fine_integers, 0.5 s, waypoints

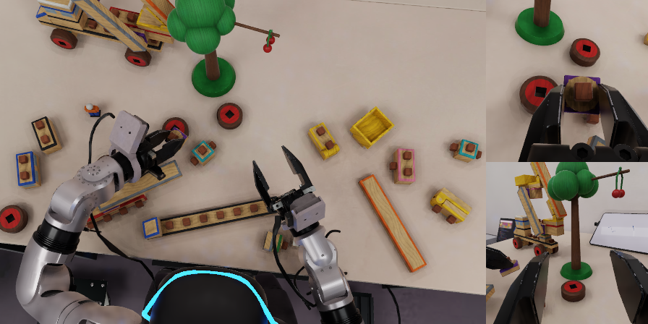R 296 -58 150, 82 52 22, 54 -84 -1, 48. L 339 119 94, 66 -58 -48, -52 -81 25, 27. Camera 75 -31 917, 27 2 -96, 9 -100 0
29569,-5808,14998,-16550,-4749,-20736,4839,33911,11902,9399,22924,-4934,12209,2716

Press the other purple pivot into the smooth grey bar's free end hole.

30089,-5744,14493,-15775,-7361,-21520,4926,34066,6042,11099,20911,-6324,12448,32
